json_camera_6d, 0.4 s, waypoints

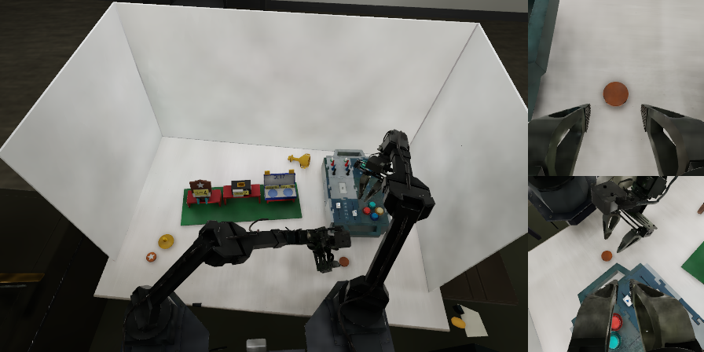R 331 72 977, -40 88 25, -75 -47 47, 13. L 256 285 1035, 64 46 61, -3 81 -58, 54. Camera 1059, 1 -57 -82
{"right": {"position": [0.331, 0.072, 0.977], "rotation": [-0.527, 0.000, -0.850, -0.750, -0.470, 0.465], "gripper": 0.013}, "left": {"position": [0.256, 0.285, 1.035], "rotation": [0.769, -0.353, -0.532, -0.031, 0.812, -0.583], "gripper": 0.054}}

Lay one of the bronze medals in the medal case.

{"right": {"position": [0.331, 0.072, 0.977], "rotation": [-0.527, 0.000, -0.850, -0.750, -0.470, 0.465], "gripper": 0.012}, "left": {"position": [0.288, 0.307, 1.063], "rotation": [0.766, -0.346, -0.542, -0.034, 0.820, -0.571], "gripper": 0.054}}
